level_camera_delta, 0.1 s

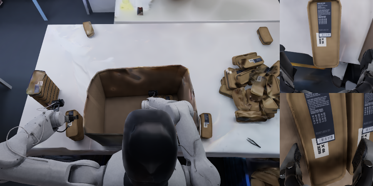R 133 1297 508, 29 90 34, 96 -29 -6, 96. L -470 1134 364, -6 94 34, 98 0 20, 119. Camera 1351, 0 90 44, 100 0 0

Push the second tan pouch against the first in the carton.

R530498502500500500500 L500500500500500500501
